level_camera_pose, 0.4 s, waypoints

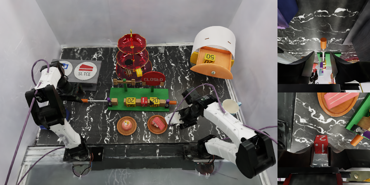R 216 879 341, -34 94 -1, -37 -12 92, 36. L -346 859 480, 11 99 -1, 3 1 100, 45. Camera 940, -2 86 51, 100 2 0
R554720335466594499463488592036 L414715370511599499503501600045

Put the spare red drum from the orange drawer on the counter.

R553727337472595488466502594025 L414715370511599499503501600044
